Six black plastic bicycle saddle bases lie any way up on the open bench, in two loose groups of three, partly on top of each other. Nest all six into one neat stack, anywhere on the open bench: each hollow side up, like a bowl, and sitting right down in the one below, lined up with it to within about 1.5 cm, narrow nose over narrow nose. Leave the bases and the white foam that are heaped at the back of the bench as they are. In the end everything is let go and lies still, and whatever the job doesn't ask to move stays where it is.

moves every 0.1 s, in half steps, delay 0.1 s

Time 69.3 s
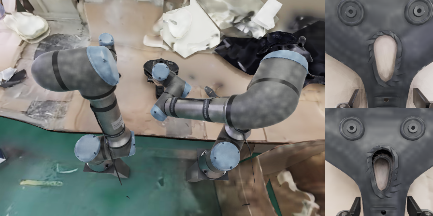C563 R502715407500590545600502494084 L417728439480597514543495590066

R502492494 L500490500500500500460
R501480490 L500478498500500500460
R501470484 L500466500500500500460
R499462480 L500456502
R499456478 L500450502
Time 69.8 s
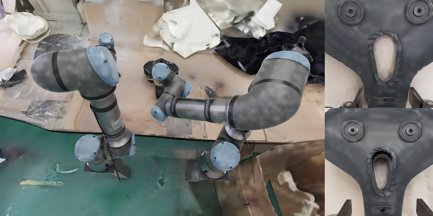C563 R502714406501590544600502494088 L417726439480597514543496590066

R503454480500514508500 L504448500500516502490
R507452482501530516500 L510448497498530504490
R515454483501544522500 L518450495498546506490
R521456487501552526500 L526454493496556506490
R527460489501558528500 L532458490496564508490
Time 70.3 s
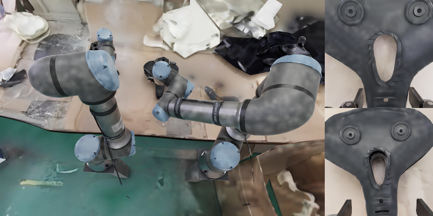C563 R503707403501590545598508482088 L418719439480597516554497584066

R534464490500560530500 L535464486496566508490
R534468492499558528500 L535468486496562508490
R534472494499554526500 L533472486498558508490
R524480495501544522500 L525478489498544506490
R516486497501532516500 L520484491500534504490
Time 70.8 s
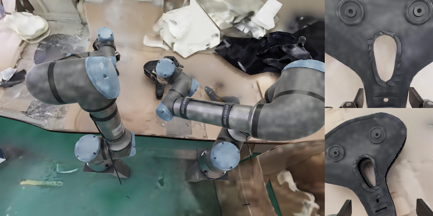C563 R508702402501590545586522455088 L422715437482596520578501563066

R510492497501524512500 L516488493500524504490
R506496498500516508500 L512490495500516502490
R504498498500510506500 L508492498500510502490
R502498500500506504500 L506494500
L504496500
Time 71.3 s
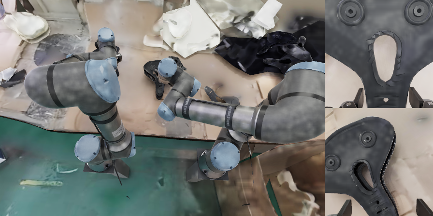C563 R509702401501589545580526446088 L424713436483596521584503555066

L502496500
L502496500
hold
hold
hold
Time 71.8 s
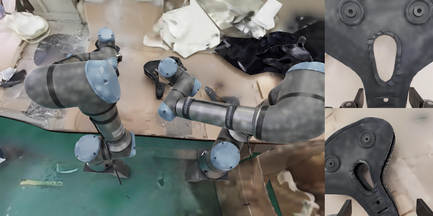C563 R509702401500589545579527446088 L424713436483596522584503554066

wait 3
R510502501498504500500
R538510506494518506500
R579520514489538517500
R627532518483562529500
R675544517476584541500
R713550511473606551500
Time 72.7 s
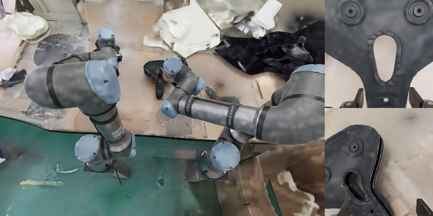C563 R519704403501592540567529431088 L424713436483596522584503554066

R738552498471622560500
R751550479469636568500
R695538478477608553500
R692534464479612555500
R686528450479612557500
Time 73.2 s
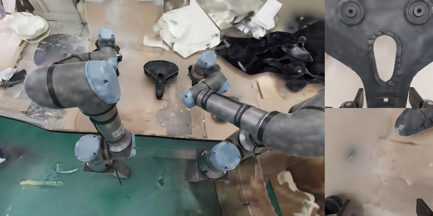C563 R553711402493596528505528404088 L424713436483596522584503554066

R687524438481618561500
R679518431481620561500
R659514430485612557500
R629508437486594549500
R594504449490570537500
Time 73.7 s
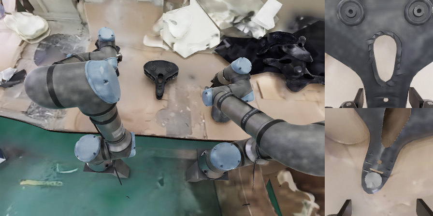C563 R579714394480594527444512418088 L424713436483596522584503554066

R558502467493546524500
R533502480497526514500
R517502489498514508500
R508502494500508504500
R504502496
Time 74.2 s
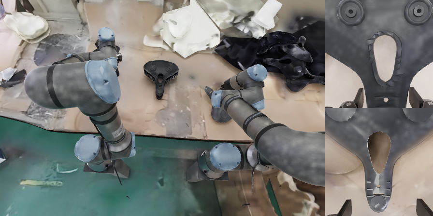C563 R586714390476593529429503430088 L424713436483596522584503554066

hold
hold
hold
hold
L520496499500504500490
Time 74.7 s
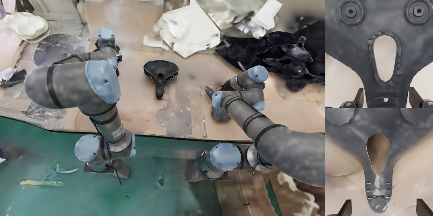C563 R587715389476592529428503431088 L424713436483596522584503554066

L574478494500516500490
L651454482500532500490
L734426458502548502490
L706432461502544502490
L755416431502554502490
L691436440502540502490
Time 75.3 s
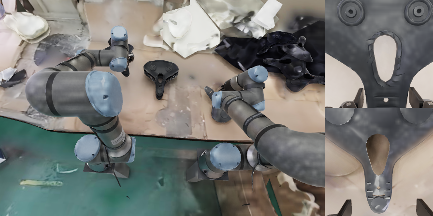C563 R587715389476592529428503431088 L449706433487596525593503538066

L732420406502552502490
L676438423502540500490
L709422389502550500490
L719416363502554500490
L676430383500544500490
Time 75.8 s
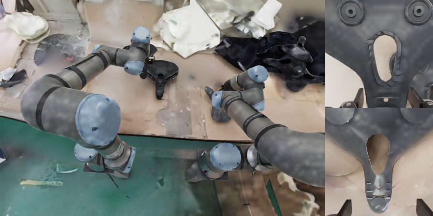C563 R587715389476592529428503431088 L480695420493596528599503514066

L664432376500542502490
L625446398500532502490
L586460426502522500490
L554474451502514500490
L529484473502508500490
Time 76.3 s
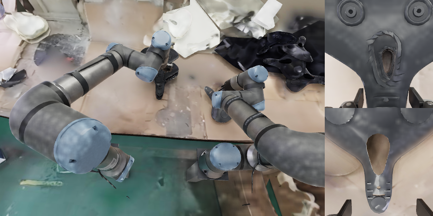C563 R587715389476592529428503431088 L501687404497596529600504496066

L513490485
L506494494
L504496496
hold
hold
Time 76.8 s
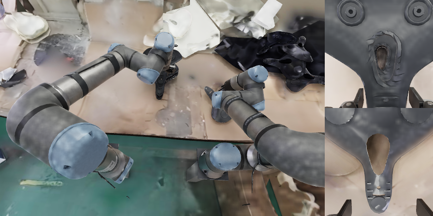C563 R587715389476592529428503431088 L503686402498595530600504494066

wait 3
R500508504 L498512502
R500514506 L498524504
R502522508502498502500 L498536506
R502528508 L496546506
R502532508 L496550506
R502532508 L496552506
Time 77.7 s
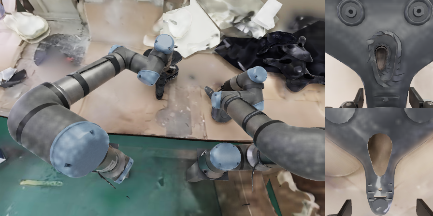C563 R587717390475592530428503430088 L503689403498595530600504494066

R500534508 L496554504
R499534510502500502500 L496554504
R497534510 L498554504
R497534510 L498554504
R494532508 L498554506
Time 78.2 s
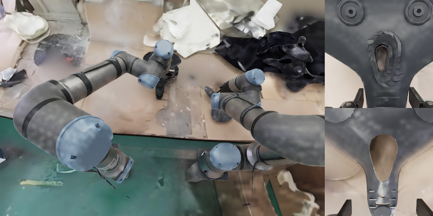C563 R587722392474592531428503430088 L502697404498595530600504494066

R492532508 L496554506
R492532508 L496554506
R490532508 L496552504
R490532508 L496552504
R490532508 L498552504
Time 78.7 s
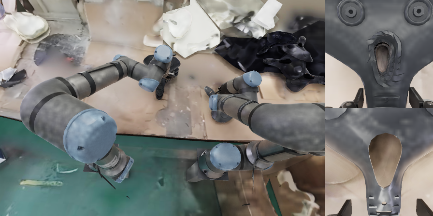C563 R586727393474591531428503430088 L502704405498595530600504494066

R491532510 L498550504
R491532510 L498546504
R492526508 L498538502
R494522506 L498528502
R496514502 L498520500
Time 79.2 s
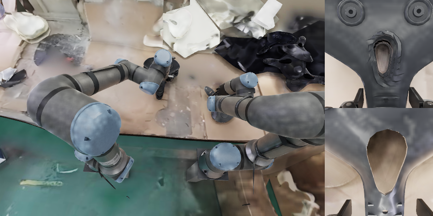C563 R584731395474591531428503430088 L502710405498595530600504494066

R498510500 L498514500
R498506500500500500460 L498510498500500500522
R498504500500500500460 L498508498500500500522
R498502500500500500460 L498508498500500500522
L500506498500500500522
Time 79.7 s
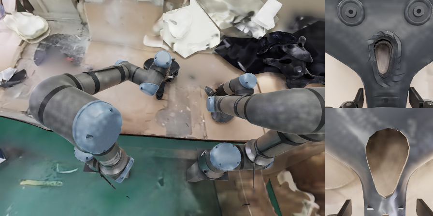C563 R584732395474591531428503430076 L502711405498595530600504494068

R500496498500500500460 L500500498500500500520
R500490498500500500460 L500492496
R500478498500500500460 L500480492
R500466500500500500460 L499468490
R500458502 L501458488
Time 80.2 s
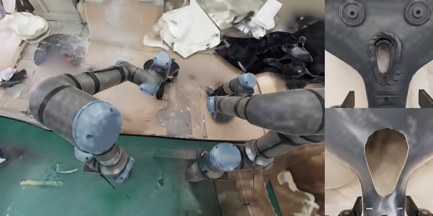C563 R584731395474592531428503430062 L501711405498595530600504494087

R500452502 L503450488
R500448502 L501448488490498495500
R500448502 L499448488480494491500
R500446502 L497446486471490485500
R500446502 L493446488465488484500
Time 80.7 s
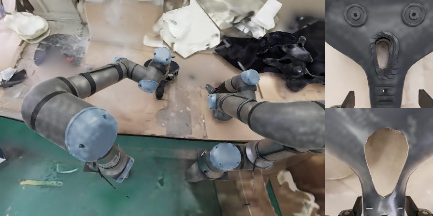C563 R584724395474592531428503430062 L502704403500597525600502495087

R500446502 L493446488463484482500
R500446502 L493446488461482480500
R500446502 L493444488461480478500
R500448502 L493444488461480478500
R496448500496488504490 L493444488461478476500
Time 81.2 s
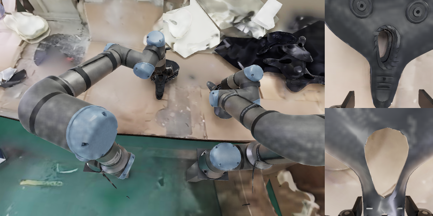C563 R584717395474592531428503430062 L500697401508600506600492505087

R490450501492478508490 L493444488461478476500
R480452499491466514490 L495444488461476476500
R474454497489458519490 L495444488463476476500
R468458498491454522490 L495446488463474474500
R464462498493454524490 L493446490463472474500
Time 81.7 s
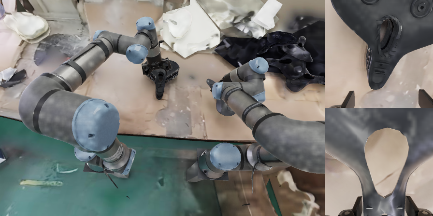C563 R581710395465591522439496421062 L499690399521597487597482519087

R462462498495454528490 L493446490463472472500
R460464498498456530490 L493444490465470472500
R460464498500456532490 L495444490465470472500
R460464498502458534490 L495444490465468472500
R460462498504460536490 L495444490467466472500
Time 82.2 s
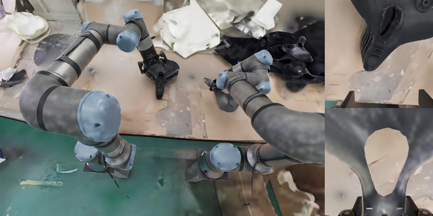C563 R575705394448585510461486409062 L498682397537589474589474537088

R460462498506462538490 L496444492467466472500
R460462498510464538490 L494444492466464470500
R460462498512466539490 L494442492468464470500
R460462500514468539490 L494442492468464470500
R460462500516470541490 L494442492470462469500
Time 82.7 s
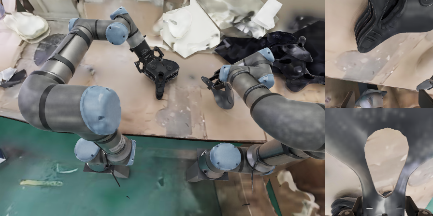C563 R569700394431573501482485403062 L498675396555577467576469557088

R462462500518474541490 L495444490470462469500
R462462500518476541490 L495446490470460469500
R462462500520478543490 L495446490470460469500
R462462500522480543490 L494446492470460467500
R462462502524484543490 L494444492470458467500
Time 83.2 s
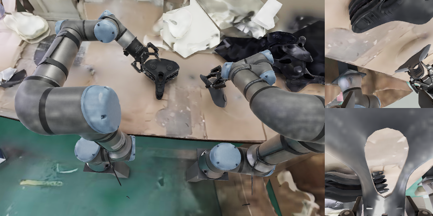C563 R563695393418556496499491400062 L497667395573561470558469576088

R462462502524486543490 L494444492472458467500
R462462502526490541490 L494444494472458467500
R462464502526492541490 L494446494474456469500
R462464500528494541490 L494446494474456469500
R462464500528496541490 L494446494474456469500
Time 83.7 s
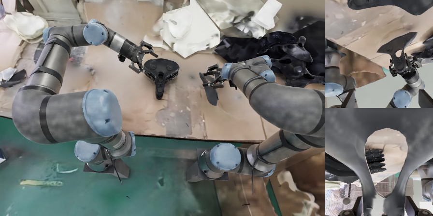C563 R557689393408538497506505400062 L496659394587544480534473590088

R464468500528498537490 L494450494477460471500
R468470500526500533490 L494454494479462473500
R474476499521500525490 L494462496483470479500
R480480501515502519490 L496470496487476483500
R486486501511502511490 L498478496491484488500
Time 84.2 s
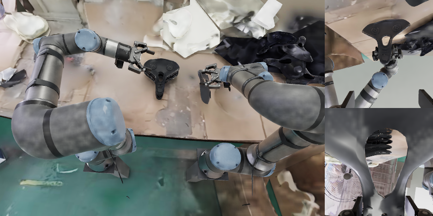C563 R552685393402522500505519402062 L495653393595530493513481597088

R492492500506500508490 L498486498496490494500
R496496500 L500492498498494496500
L500494498
L500496498
R500496502 L500496498
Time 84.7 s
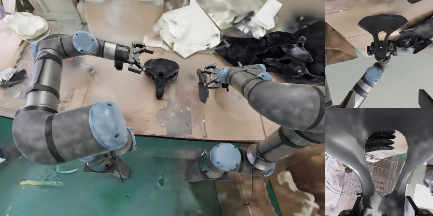C563 R551685393402519500504521402062 L495652393596527497508482598088

R500496502
hold
hold
hold
hold
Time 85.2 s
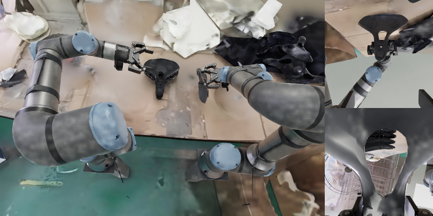C563 R551684393402518500504522402062 L495651393596527497508482598088

hold
R488490499500500504490
R454464498501498514490
R410426499501496528490
R362388495502494542490
R327356493501496554490
R307338490497500560490
R307338488495504560490
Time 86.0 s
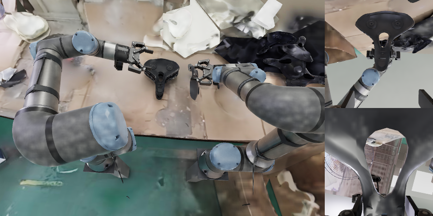C563 R533669393400500498502523403062 L494651393596527497508482598088

R321352489491506555490
R349378490490508545490
R387412492492508532490
R428446494493506520490
R460470496497504512490
